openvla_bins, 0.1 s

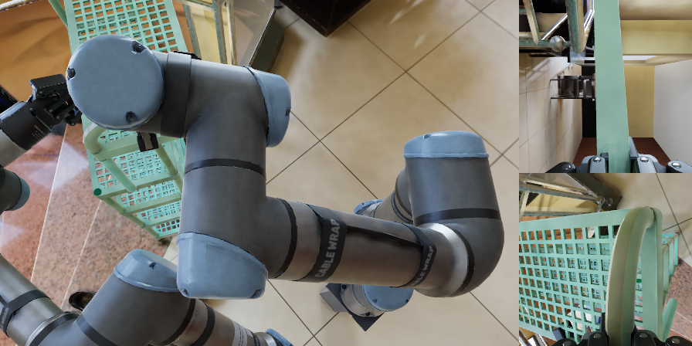R -190 -104 602, -23 -9 97, 21 97 14, 17. L -328 -179 715, 73 -65 24, 0 -35 -94, 18. Camera 1580, 0 -34 -94

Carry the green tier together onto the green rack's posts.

126 128 128 128 128 128 0 126 128 128 128 128 128 0
